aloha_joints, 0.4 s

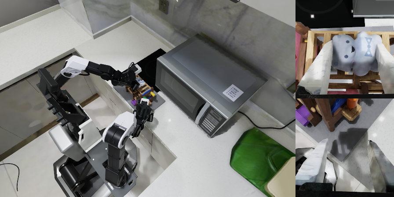R joints 22 110 -28 -40 10 -9, 345 -152 79, 63 44 -64, 58 -81 0, 57. L joints -49 133 -111 28 29 -34, 421 -11 161, 76 -6 -65, -10 -100 -1, 55. Camera 37 -514 989, 35 39 -85, 74 -67 0
[-0.854, 2.322, -1.931, 0.486, 0.510, -0.592, 0.55, 0.386, 1.918, -0.491, -0.702, 0.179, -0.150, 0.56]

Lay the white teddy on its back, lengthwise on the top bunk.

[-0.853, 2.320, -1.902, 0.459, 0.507, -0.589, 0.15, 0.386, 1.918, -0.491, -0.702, 0.179, -0.150, 0.57]
